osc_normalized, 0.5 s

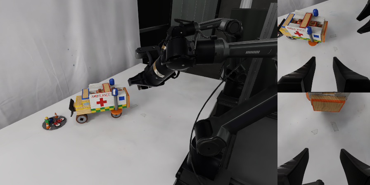R 312 53 182, 25 32 -91, 77 -63 -1, 60. L 240 254 241, 63 -36 -69, -49 -87 0, 34. Camera -47 715 497, 50 -73 -47, -83 -56 0

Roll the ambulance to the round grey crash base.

done
